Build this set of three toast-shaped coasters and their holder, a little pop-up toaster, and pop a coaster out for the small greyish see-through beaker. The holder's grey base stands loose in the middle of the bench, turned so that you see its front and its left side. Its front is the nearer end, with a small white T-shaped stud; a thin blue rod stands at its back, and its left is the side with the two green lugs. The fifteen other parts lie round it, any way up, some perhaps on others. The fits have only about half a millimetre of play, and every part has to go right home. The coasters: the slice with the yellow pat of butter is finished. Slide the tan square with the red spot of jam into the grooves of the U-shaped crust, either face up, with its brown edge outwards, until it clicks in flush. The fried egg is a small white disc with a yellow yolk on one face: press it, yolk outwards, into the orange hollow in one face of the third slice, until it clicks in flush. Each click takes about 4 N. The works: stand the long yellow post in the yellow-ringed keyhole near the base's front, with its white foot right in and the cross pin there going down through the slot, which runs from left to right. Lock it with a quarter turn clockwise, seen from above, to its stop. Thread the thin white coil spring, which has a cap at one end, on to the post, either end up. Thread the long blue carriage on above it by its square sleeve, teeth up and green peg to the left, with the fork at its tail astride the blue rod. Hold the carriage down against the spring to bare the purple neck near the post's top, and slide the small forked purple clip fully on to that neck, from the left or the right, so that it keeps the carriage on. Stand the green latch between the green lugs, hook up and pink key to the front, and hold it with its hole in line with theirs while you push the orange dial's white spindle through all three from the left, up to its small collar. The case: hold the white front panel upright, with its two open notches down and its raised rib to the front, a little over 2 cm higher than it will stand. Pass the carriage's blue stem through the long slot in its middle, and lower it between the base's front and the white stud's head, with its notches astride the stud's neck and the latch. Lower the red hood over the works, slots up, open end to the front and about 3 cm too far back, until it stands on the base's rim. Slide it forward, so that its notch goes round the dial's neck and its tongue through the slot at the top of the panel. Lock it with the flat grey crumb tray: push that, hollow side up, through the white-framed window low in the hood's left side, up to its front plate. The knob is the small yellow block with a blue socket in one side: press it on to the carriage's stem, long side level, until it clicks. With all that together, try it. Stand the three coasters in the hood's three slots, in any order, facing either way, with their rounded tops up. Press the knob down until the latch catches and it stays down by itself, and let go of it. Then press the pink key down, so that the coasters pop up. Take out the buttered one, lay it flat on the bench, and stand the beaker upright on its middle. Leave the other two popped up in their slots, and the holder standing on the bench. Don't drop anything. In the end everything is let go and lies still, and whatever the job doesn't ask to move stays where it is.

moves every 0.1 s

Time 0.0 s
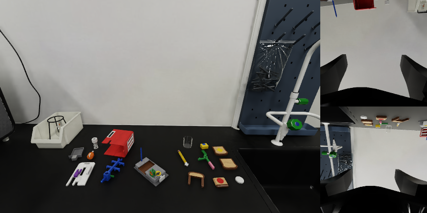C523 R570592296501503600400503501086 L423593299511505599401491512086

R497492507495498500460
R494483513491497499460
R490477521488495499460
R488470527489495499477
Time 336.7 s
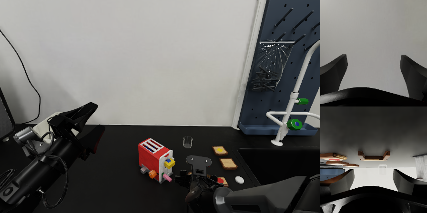C523 R536622362523550583404501526078 L463545337540461583495589545085

hold
hold
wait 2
R500506500
R499511500
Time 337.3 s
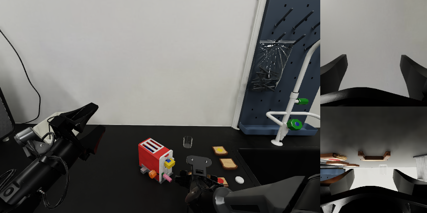C523 R536623362524550583404501527078 L463546337540461583494589545085

R499512500
R499511499
R499510499
R500509498
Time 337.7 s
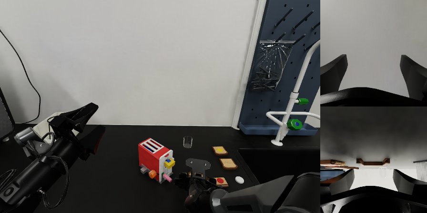C523 R536626363524550583404500527078 L463546337540461583494589545085

R500510498
R500510497
R500510497
R501507497
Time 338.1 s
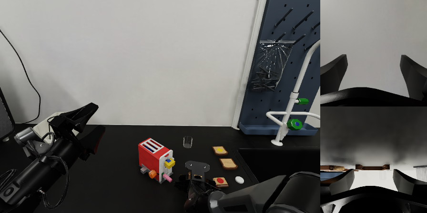C523 R536629363523550583404500527078 L463546337540461583494589545085

R501504497
R501501497
R501501497
R501501497
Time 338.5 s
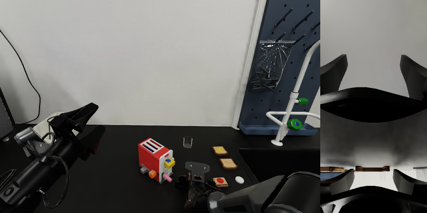C523 R536630363523550583404501527078 L463546337540461583494589545085

R501501498
hold
hold
hold
R501500499500500501460
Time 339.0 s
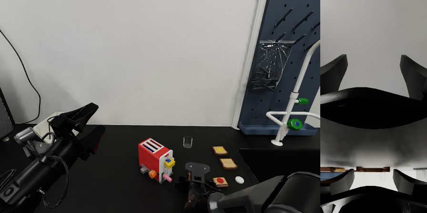C523 R536630362524550583404501527072 L463546337540461583494589545085

R501500500500500501460
R500499500500500501460
R500499500500500501460
R500499500500500501460
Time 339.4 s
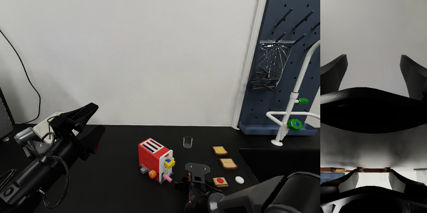C523 R536630362524550583404501527061 L463546337540461583494589545085

R500499500500500501460
hold
hold
hold
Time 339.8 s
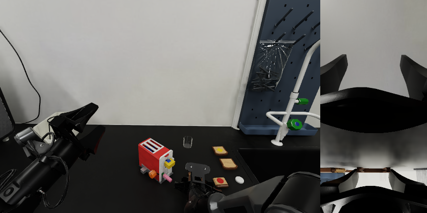C523 R536630362523550583404501527061 L463546337540461583494589545085

hold
R501488500
R501476500
R500467501503496496490
R498464501506492493490
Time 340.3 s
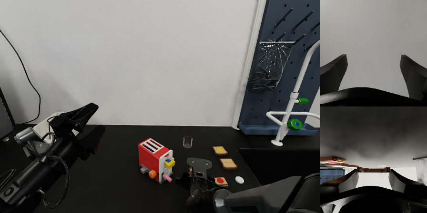C523 R536624362523549584403500526061 L463546337540461583494589545085

R495461501509488490490
R493459500511485487490
R490456500513483486490
R488455500514483486490
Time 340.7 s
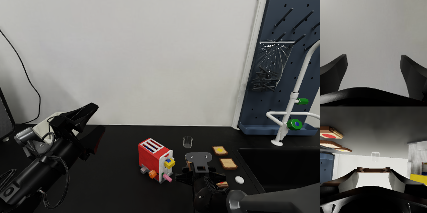C523 R533610361512537592401509509061 L463546337540461583494589545085

R486455499515484486490
R485454499516484486490
R483454499517485486490
R481454499518485486490
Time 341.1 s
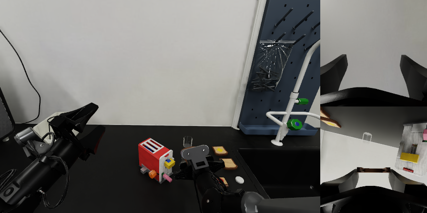C523 R527598359497523597403522492061 L463546337540461583494589545085

R480455498518486487490
R479455497518486487490
R478455497519487487490
R478455496520487488490
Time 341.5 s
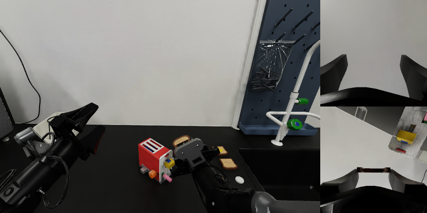C523 R520586357481509598410538479061 L463546337540461583494589545085

R477455496520488488490
R476453496521488489490
R474452497522489490490
R474451497522489491490
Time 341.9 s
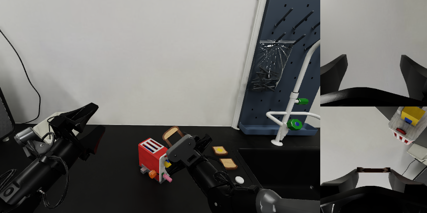C523 R511577355465496593422556472061 L463546337540461583494589545085

R474451496523489491490
R475452496523490492490
R475452495523490492490
R475453495523490493490
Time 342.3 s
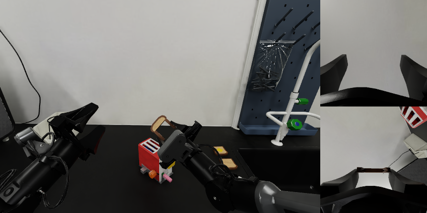C523 R502567352449484585435571474061 L463546337540461583494589545085

R476457496523491493490
R476460496522491493490
R477464497522492493490
R477466497521492493490
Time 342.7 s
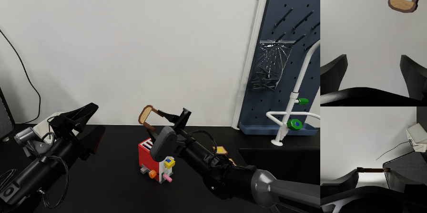C523 R493557349436475572449584484061 L463546337540461583494589545085

R479468498521492493490
R481469498521493494490
R482471499521493494490
R483472499520494494490
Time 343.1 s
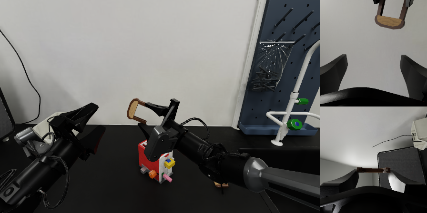C523 R486551347424470558463593499061 L463546337540461583494589545085

R485474499520494494490
R487475499520495494490
R489477500519495494490
R491478502519496494490
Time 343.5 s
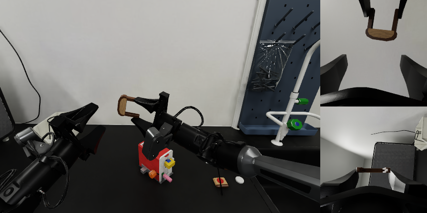C523 R480548346415471544477595519061 L463546337540461583494589545085

R493481503518496494490
R495482504518497494490
R498484504517498493490
R500485505517499493490
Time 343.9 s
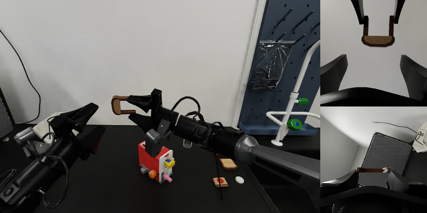C523 R478546345408477531490592539061 L463546337540461583494589545085

R502486507511500498490
R502487508504501503490
R503486510499503507490
R504485511497503508490
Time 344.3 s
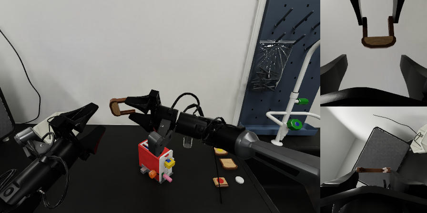C523 R478547344406481526495588547061 L463546337540461583494589545085

R504485511497504509490
R504485511497504509490
R504486510497503508490
R504488508497503507490
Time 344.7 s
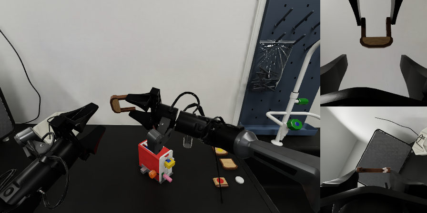C523 R478545346407477528492588547061 L463546337540461583494589545085

R503491506497502505490
R503495505497502504490
R501498502
hold
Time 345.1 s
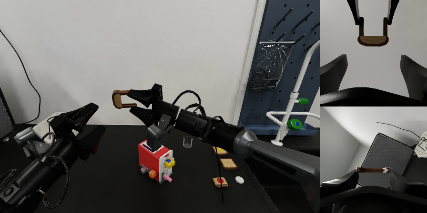C523 R479542347408474530489589545061 L463546337540461583494589545085

hold
R499502499
R499502499
R499502499
R499502499
R499501499
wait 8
L503495509499501500500
L507490518498502500500
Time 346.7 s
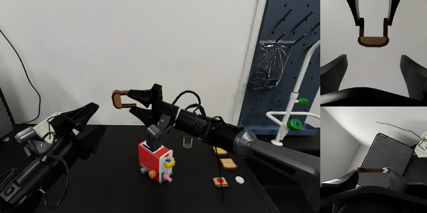C523 R478543347408474530489589545061 L464545337541461582495589545085

L509486523498502501500
L509486525497502501500
L507490521
L506492518
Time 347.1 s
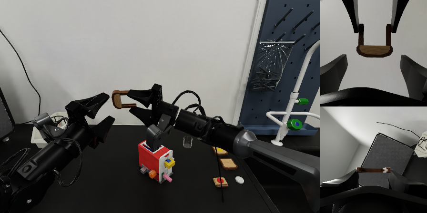C523 R478543347408474530489589545061 L468542343545463582495590544085

L505493515
L504491514
L503491513
L503491511
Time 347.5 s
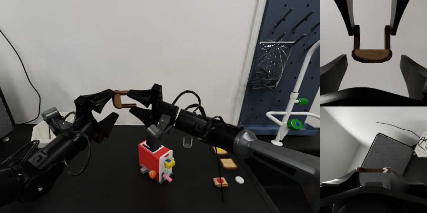C523 R478543347408474530489589545061 L470541348545464582494590543085

L502491509
L502491508
L501490508
L501490508
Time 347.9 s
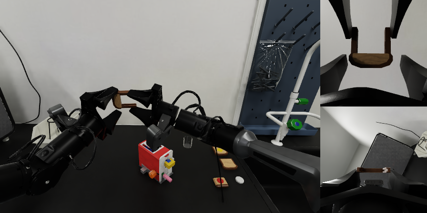C523 R478543347408474530489589545061 L471540351545465582494590542085

L500491506
L500492503
L498493501
L498493501
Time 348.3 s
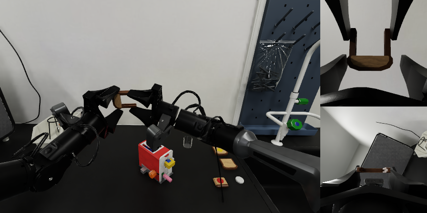C523 R478543347408474530489589545061 L472540352545465582494591542085

L497493501
L497493500
L497493500
L498495500
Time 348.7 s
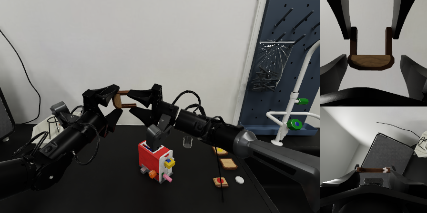C523 R478543347408474530489589545061 L472539353544465583494591542085

L499496499
L499497499
L499498499
L499498498
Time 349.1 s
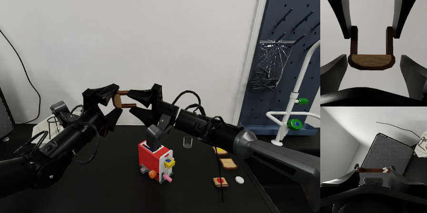C523 R478543347408474530489589545061 L472539353543465583494591542085

L500498499501501500460
L500498499501500500460
L500499499500500500460
L500500499500500500460
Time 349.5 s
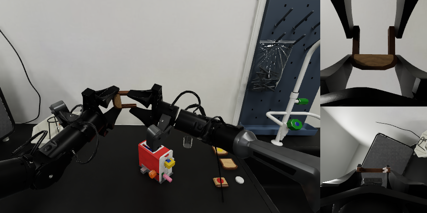C523 R478543347408474530489589544061 L472538352543464583494591542067

L500500500500500500460
L500500500500500500460
hold
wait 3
R500500500501500500515
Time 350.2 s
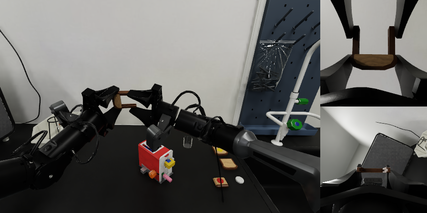C523 R478543347408474530489589544061 L472538352543464583494591542067

R500500500501500500515
R500500500500500500513
hold
hold
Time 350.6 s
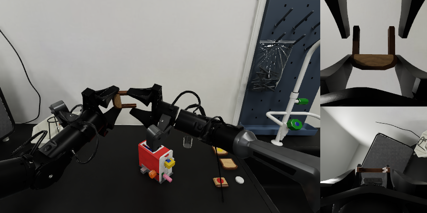C523 R478543347408474530489589544074 L472538352543464583495591542067

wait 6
R514504495
R527507491
R537504489502501500500
R541497489503502501500
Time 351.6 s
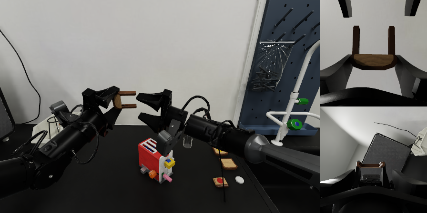C523 R485546346408475531490590543074 L472539352544465583494591542067

R541501493500505500488
R540509497497507499488
R533515500490508501493
R527518502485507504500
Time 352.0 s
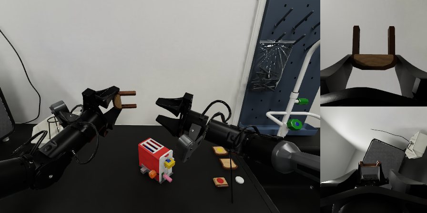C523 R498549344411477540494592539063 L472539352544465583494591542067

R522518503481508508500
R522517506479509510500
R522518508478509511500
R522519508478509511500
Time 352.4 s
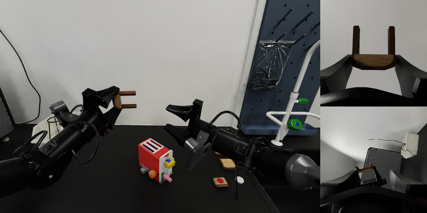C523 R505554345418479553488597519063 L472538352544465583494591542067

R522521507479509511500
R523522506479509511500
R523523506479509511500
R523523506480509512500
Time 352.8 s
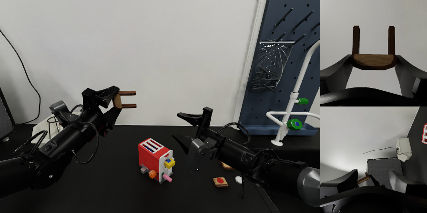C523 R511560346426484566480598501063 L472538352544464583494591542067

R522524506480509512500
R522525506481509512500
R522526505481509512500
R521526504482509512500
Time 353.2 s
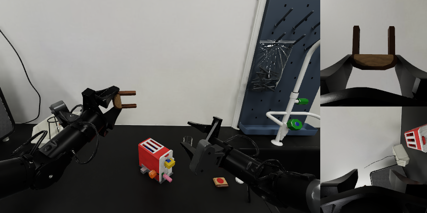C523 R520569348439493579465592481063 L472538352544464583494591542067

R521526504482509512500
R521526505483509512500
R520526505483509512500
R519526504484509512500
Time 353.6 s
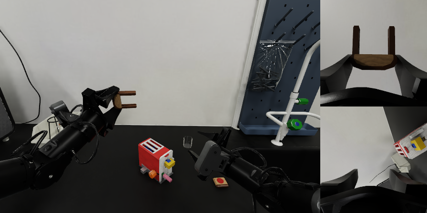C523 R527577350449502586452582470063 L472538352544464583494591542067

R519526504485509513500
R519526504485509513500
R519526505486509513500
R518527505486509513500
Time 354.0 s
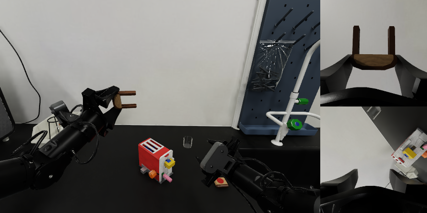C523 R535586351463514592434566463063 L472538352544464583494591542067

R517528506486510512500
R517531506485510512500
R516532506485510512500
R516532506486510513500
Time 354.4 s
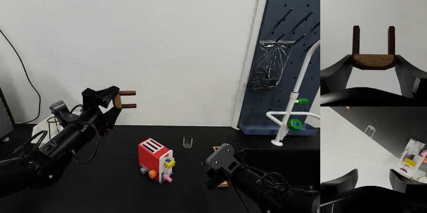C523 R542593352473524593422551464063 L472538352544464583494591542067

R515531507487510512500
R515530507487511512500
R515528507488511512500
R514527507488511513500
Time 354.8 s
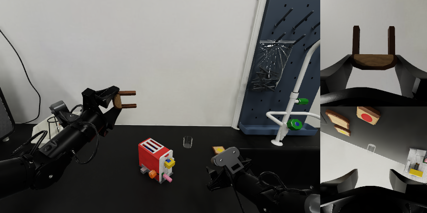C523 R549604354484539591409529472063 L472538352544464583494591542067

R513524508490511513500
R512522508491511513500
R512519509491512512500
R512518510492512512500
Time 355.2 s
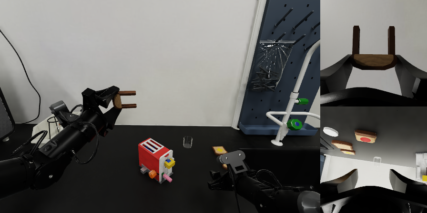C523 R554611355491548587402512484063 L472538352544464583494591542067

R511517510494509508500
R509515509496505504500
R506512508498502501500
R505509508
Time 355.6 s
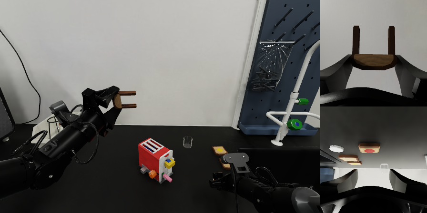C523 R559617356497556583400500496063 L472538352544464583494591542067

R504507508500499498500
R503505508501499498500
R502504508501498497500
R502505508501498498500
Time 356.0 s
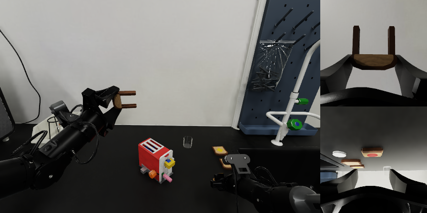C523 R561619356499558582400499499063 L472538352544464583494591542067

R502505508501498497500
R500503507501497497500
R498500506502496496500
R498499506502496496500
